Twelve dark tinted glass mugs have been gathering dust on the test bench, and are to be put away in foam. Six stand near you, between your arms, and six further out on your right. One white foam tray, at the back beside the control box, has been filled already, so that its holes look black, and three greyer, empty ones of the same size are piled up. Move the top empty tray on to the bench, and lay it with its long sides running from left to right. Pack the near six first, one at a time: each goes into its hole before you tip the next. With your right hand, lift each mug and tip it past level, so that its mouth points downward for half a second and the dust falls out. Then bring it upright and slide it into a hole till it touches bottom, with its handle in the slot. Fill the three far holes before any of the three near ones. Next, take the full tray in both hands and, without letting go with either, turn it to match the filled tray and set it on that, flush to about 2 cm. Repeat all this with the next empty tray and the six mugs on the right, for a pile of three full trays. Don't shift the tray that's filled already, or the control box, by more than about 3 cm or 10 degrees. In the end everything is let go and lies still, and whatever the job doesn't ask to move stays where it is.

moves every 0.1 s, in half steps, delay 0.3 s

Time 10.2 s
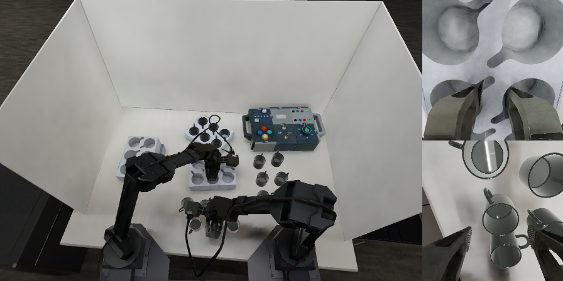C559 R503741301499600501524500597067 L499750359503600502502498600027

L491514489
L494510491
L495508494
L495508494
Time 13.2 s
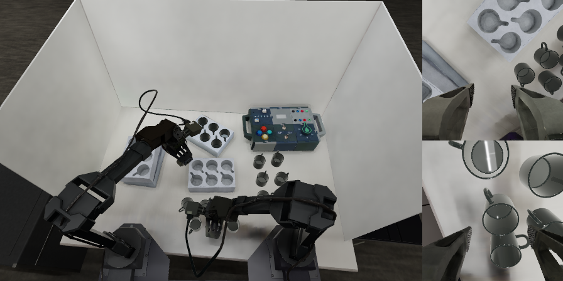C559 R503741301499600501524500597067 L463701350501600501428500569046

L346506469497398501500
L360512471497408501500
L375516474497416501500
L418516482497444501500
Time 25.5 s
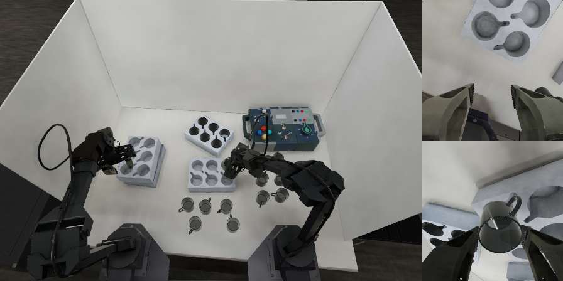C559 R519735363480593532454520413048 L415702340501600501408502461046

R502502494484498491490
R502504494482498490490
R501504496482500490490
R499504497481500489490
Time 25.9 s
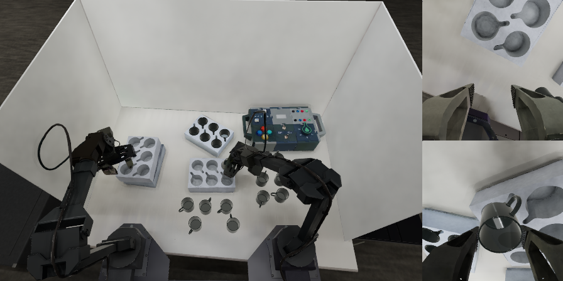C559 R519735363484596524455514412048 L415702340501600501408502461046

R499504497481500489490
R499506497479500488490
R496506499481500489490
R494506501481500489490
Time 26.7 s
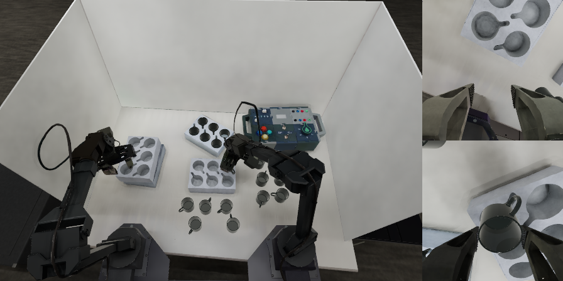C559 R518738363496600501456500410048 L415702340501600501408502461046

R494514505
R494516505
R494516508
R493516510
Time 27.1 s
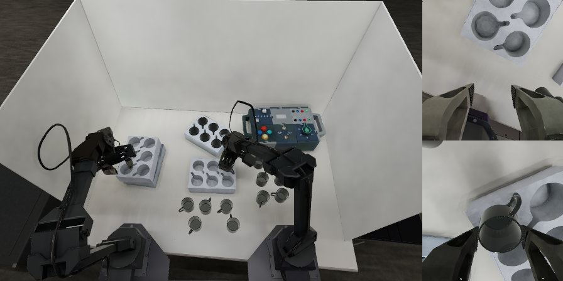C559 R518741365499600497456497410048 L415702340501600501408502461046

R495510507
R498502503
R499496502
R499496502
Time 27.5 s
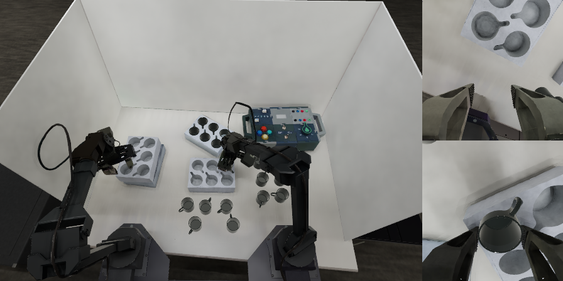C559 R517744366499600497456497410048 L415702340501600501408502461046

R500496500
R500496500
R500496500
R499496502
R500496500
R499496502
R499496502
hold
R499496502
R499496502500500500514
R499496502500498500510
R500498500500500500506
hold
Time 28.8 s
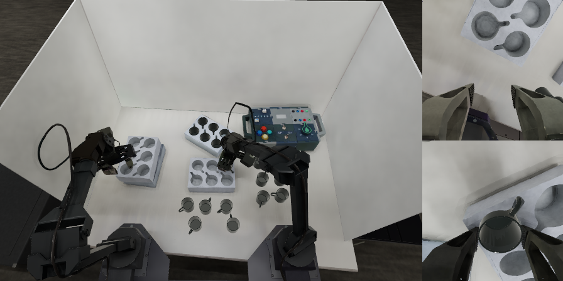C559 R517745366499600497456497410049 L415702340501600501408502461046

hold
hold
R500494500500500500510
R500488500500500500510
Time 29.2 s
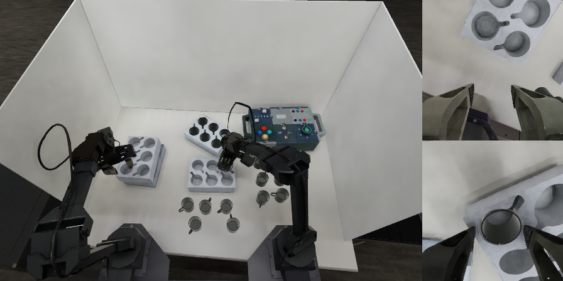C559 R517744366499600497456497410057 L415702340501600501408502461046

R495474494500498500506
R488464489500496500500
R460470460502484501500
R432482433503474499500
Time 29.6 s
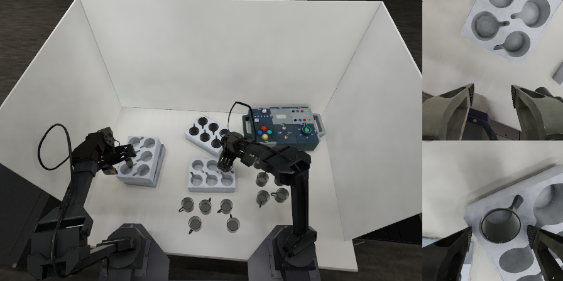C559 R517742366498600497456497410067 L415702340501600501408502461046

R405494402501462498500
R394502386501456498500
R392506379501454498500
R393506380501456498500
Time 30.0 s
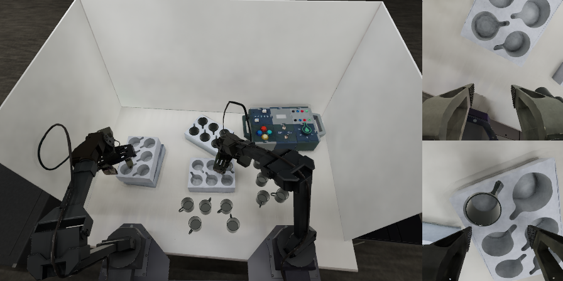C559 R509738360498600498465498406067 L415702340501600501408502461046

R397510382501456498500
R397514385503458499500
R414518406501464498500
R430522425501472498500
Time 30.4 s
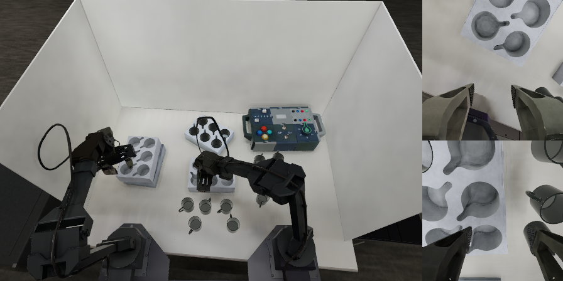C559 R489737340498600500492499400067 L415702340501600501408502461046

R464518458499484497500
R483516479499492497500
R496512492
R499512494
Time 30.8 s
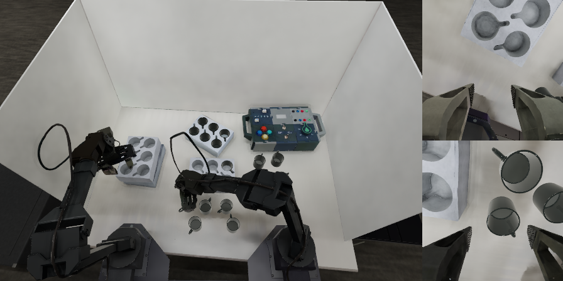C559 R474738324497600500512501401067 L415702340501600501408502461046

R501512496
R502512494
R502512494
R502512494
R499508494
R499506497
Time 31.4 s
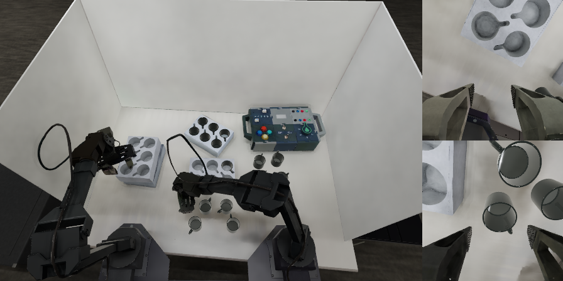C559 R473738323497600500514501401067 L415702340501600501408502461046

hold
hold
hold
hold
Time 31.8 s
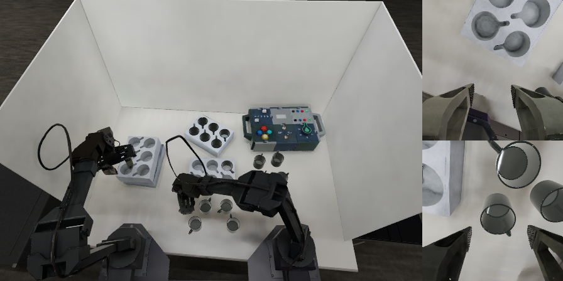C559 R473740322498600500515500401067 L415702340501600501408502461046

R500504500
R500508500
R501524498
R501540498
R503546499
R506548499
R507534497
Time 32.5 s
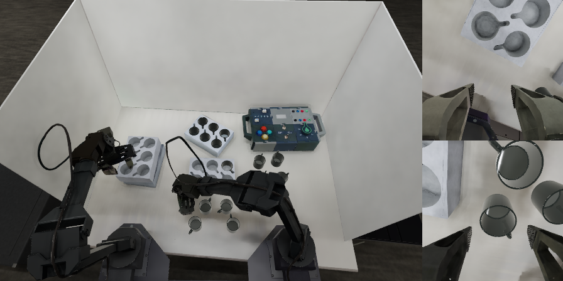C559 R472742322498600500515501401067 L415702340501600501408502461046

R509522497
R511510498499500497490
R511506498499500497490
R511506495499502497494
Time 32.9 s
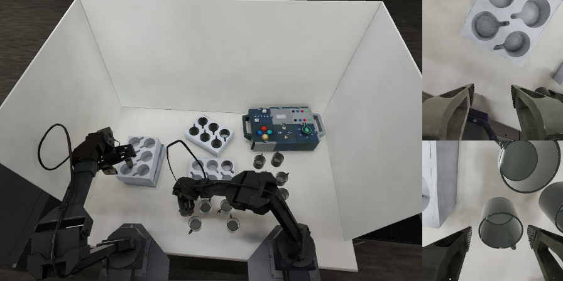C559 R471749323497600501515501401067 L415702340501600501408502461046

R511506495
R507504497
R504502498
R503500499500500500479
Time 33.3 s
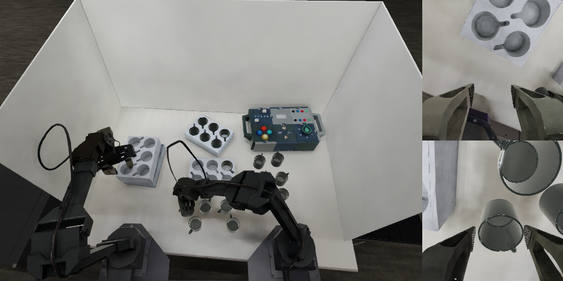C559 R472749323498600501515501401057 L415702340501600501408502461046

R501500498500500500479
R500498500500500500488
R500498500500500500489
R500500500500500500489
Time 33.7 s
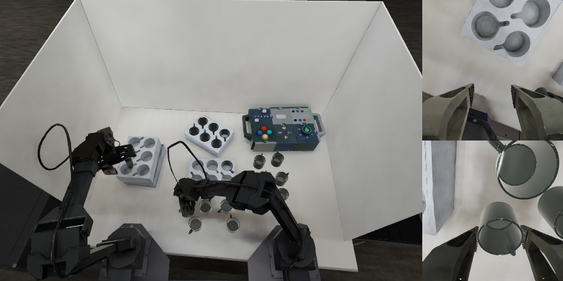C559 R473750322498600500515501401048 L415702340501600501408502461046

R499498502500500500489
R500492500
R499484502
R497452501
R496420502
R487404505503498509490
R479402510507494515490
R455422523521484536490
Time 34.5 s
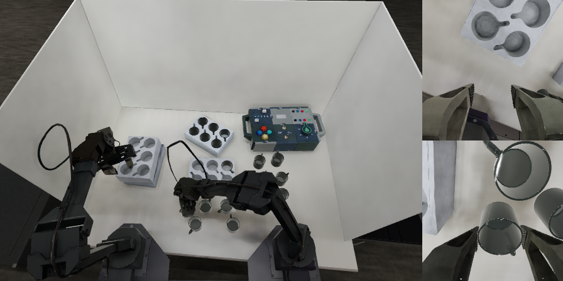C559 R474747322500600500515500401048 L415702340501600501408502461046

R434440535532474556490
R422440543548464575490
R418428548558460584490
R425400548569462587490
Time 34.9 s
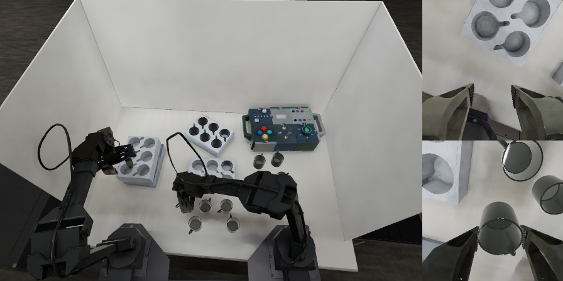C559 R470733324487599506520509402048 L415702340501600501408502461046

R438380547577468585490
R461358536584474582490
R478344531587482582490
R505332521589490579490
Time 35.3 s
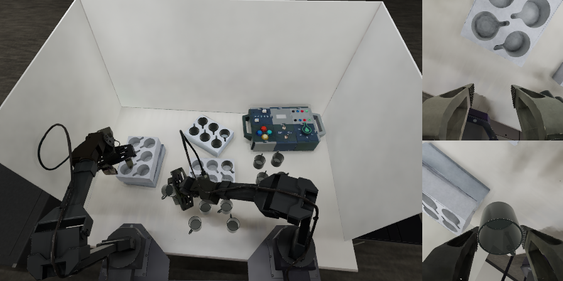C559 R457721330440574529528554420048 L415702340501600501408502461046

R526324508593496576490
R555322494594504575490
R576324482593510574490
R585350476581516566490
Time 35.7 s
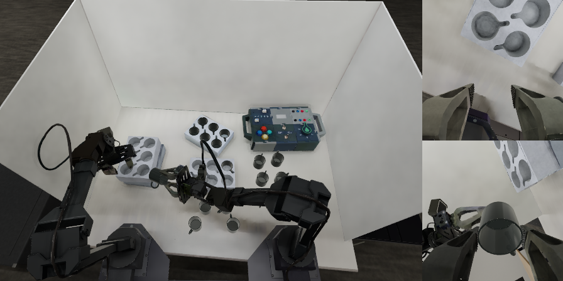C559 R455692333412509546494595469048 L415702340501600501408502461046

R587378473568518557490
R563426483543514537490
R537462492524510519490
R517488500510506507490
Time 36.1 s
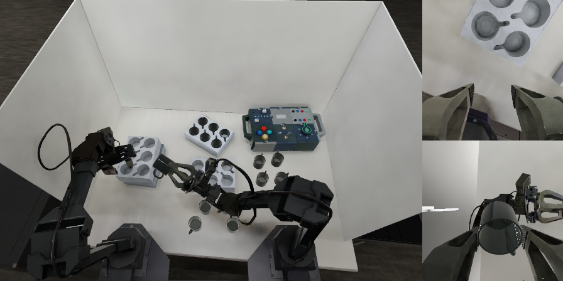C559 R466668329421457543459590514048 L415702340501600501408502461046

R508498503506504502490
R504500505
R503502507
R503502507
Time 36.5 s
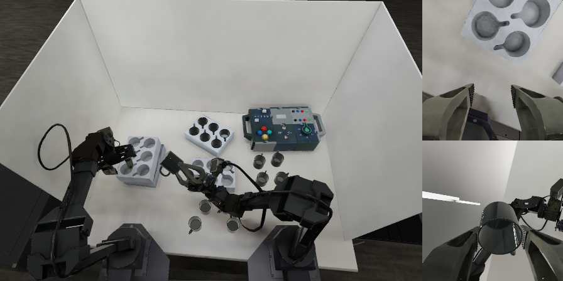C559 R472661327429442539449582528048 L415702340501600501408502461046

R504502508
R503504507
R501502503
hold
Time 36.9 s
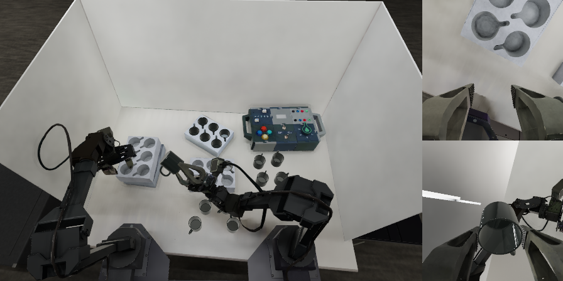C559 R472661327429442539449581529048 L415702340501600501408502461046

hold
hold
R499506509499504494490
R497514518498508489490
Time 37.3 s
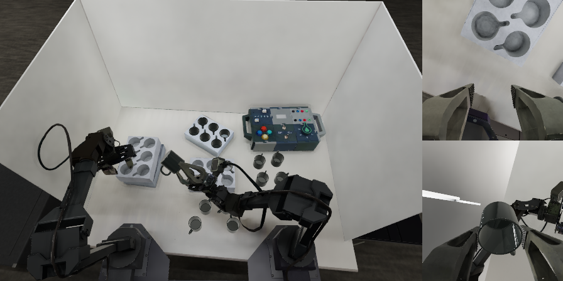C559 R473661327429442539450581530048 L415702340501600501408502461046

R496552555498522457490
R494586586499534431490
R514624614496540405490
R528648621491540389490
R553658610486530383490
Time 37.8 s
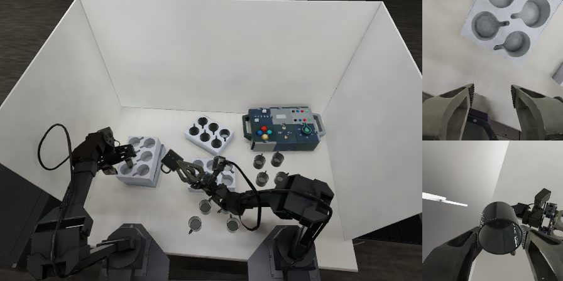C559 R471670336423459549474590535048 L415702340501600501408502461046

R568654595480520384490
R586644572474508387490
R599638554466500391490
R599612529460492407490
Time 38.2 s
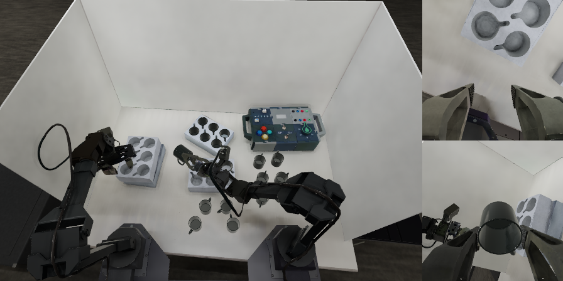C559 R479699355427521565548584527048 L415702340501600501408502461046

R593592513457488422490
R566564509465490444490
R540542508474494467490
R516526511483498483490
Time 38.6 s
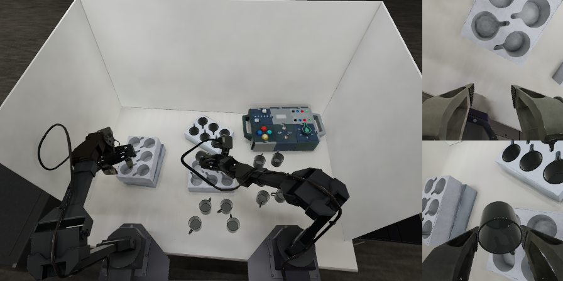C559 R495720362452568555586548516048 L415702340501600501408502461046

R505520513488502489490
R499508512493502495490
R495496511
R494492508
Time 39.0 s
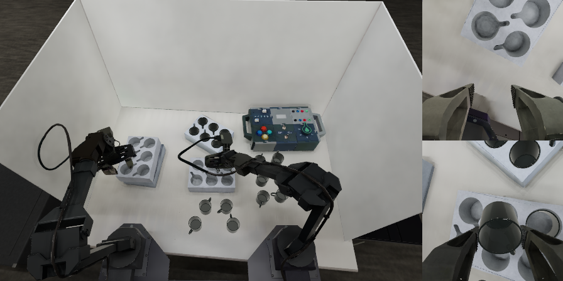C559 R503730363467585541594530514048 L415702340501600501408502461046

R494492508
R494492505
R494492505
R495494504
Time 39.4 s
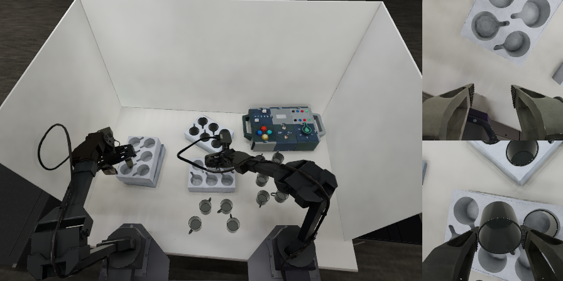C559 R503731363469587539595528514048 L415702340501600501408502461046

R495494504
R498494503
hold
hold
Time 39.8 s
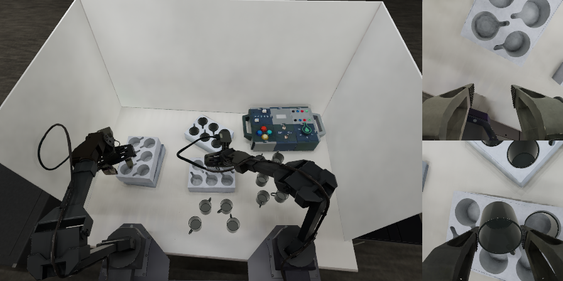C559 R503731364469587539595528514048 L415702340501600501408502461046

hold
R493504495498500499490
R484512491497500498490
R484518491495498494490
R487522491493496493490
R493520493493496493490
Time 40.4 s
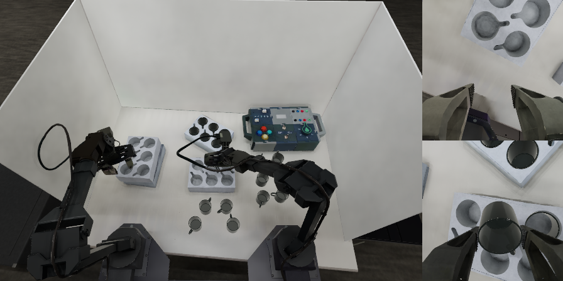C559 R502730364469587539595529511048 L415702340501600501408502461046

R498520496492496494490
R501516498490496493490
R504514498490498493490
R507512497488498492490
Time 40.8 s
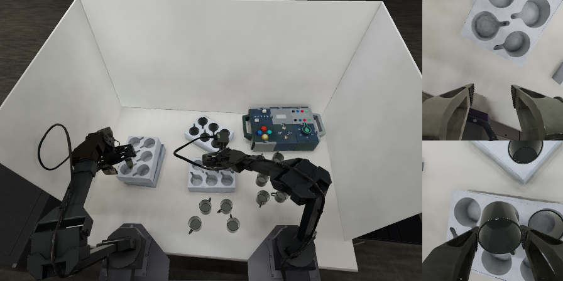C559 R501733364471589536596526511048 L415702340501600501408502461046

R508512496488498489490
R506512495486498488490
R506510495486500488490
R505510493484500489490
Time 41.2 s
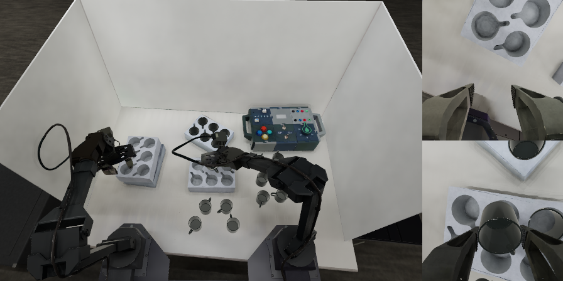C559 R501734364475592530597523511048 L415702340501600501408502461046

R506510495484500489490
R503508495484498489490
R503510495483498486490
R502512497480498484490
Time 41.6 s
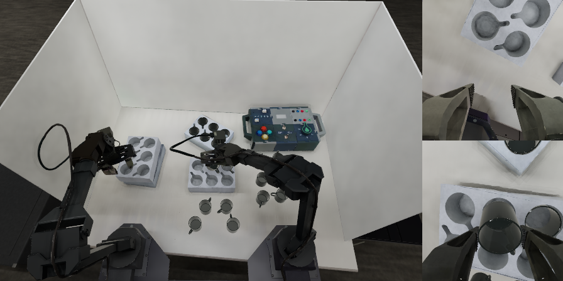C559 R502735364481596522598518508048 L415702340501600501408502461046

R501512498480498484490
R501516498479498485490
R501518498480498486490
R500520500483498486490
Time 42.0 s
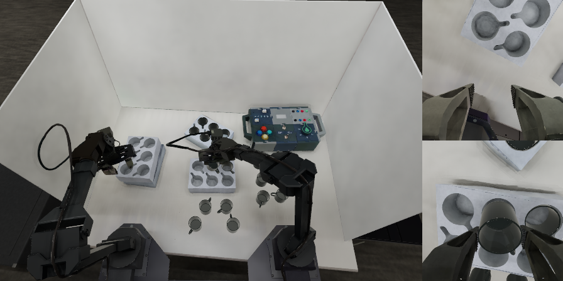C559 R501735364487598512599512507048 L415702340501600501408502461046

R500522500486498488490
R499522502490500493490
R498522503493500495490
R498522503
